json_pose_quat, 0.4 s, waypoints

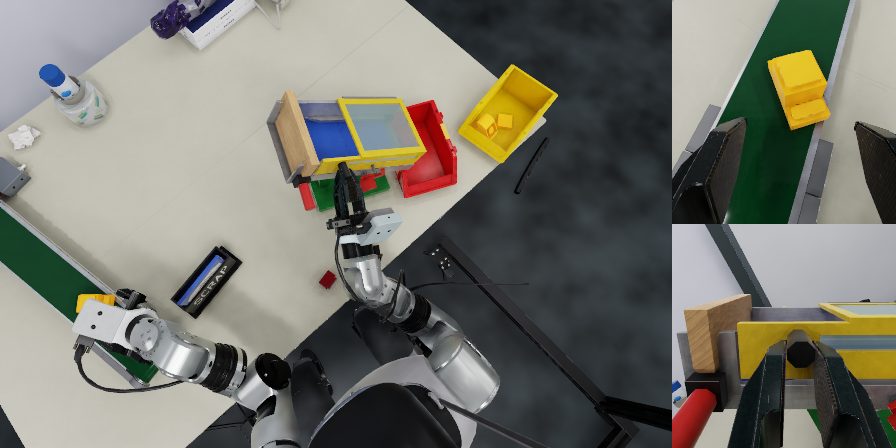R 324 -192 208, 86 -44 27, -27 -83 -48, 14. L 396 247 111, 71 46 -54, 55 -84 1, 61. Camera 136 -33 823, 21 -16 -96, -60 -80 0
{"right": {"position": [0.324, -0.192, 0.208], "rotation": [0.021, -0.532, 0.287, -0.796], "gripper": 0.014}, "left": {"position": [0.396, 0.247, 0.111], "rotation": [0.132, -0.841, -0.254, -0.459], "gripper": 0.061}}

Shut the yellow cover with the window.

{"right": {"position": [0.327, -0.188, 0.197], "rotation": [0.020, -0.552, 0.282, -0.785], "gripper": 0.000}, "left": {"position": [0.398, 0.248, 0.110], "rotation": [0.146, -0.839, -0.267, -0.450], "gripper": 0.062}}
